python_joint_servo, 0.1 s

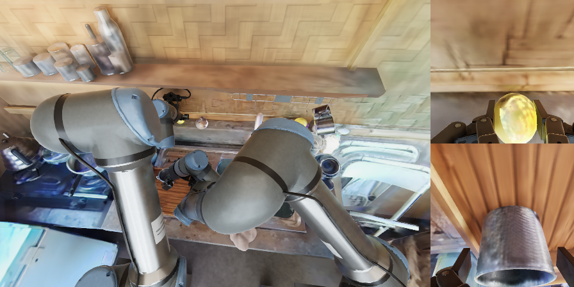R joints -29 -142 -101 9 103 162, 431 318 233, 8 61 -79, -99 14 1, 87. L joints -76 -130 -106 1 83 10, 745 307 310, 59 1 -81, 1 -100 0, 42. Camera 74 2 1055, 57 10 -82, 12 -99 -4
right.servo_j([-0.514, -2.479, -1.757, 0.151, 1.798, 2.831])
right.gripper.move(0.087)
left.servo_j([-1.332, -2.272, -1.848, 0.025, 1.443, 0.169])
left.gripper.move(0.042)

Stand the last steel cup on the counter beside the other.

right.servo_j([-0.514, -2.477, -1.757, 0.150, 1.798, 2.831])
right.gripper.move(0.045)
left.servo_j([-1.331, -2.278, -1.851, 0.040, 1.442, 0.169])
left.gripper.move(0.002)
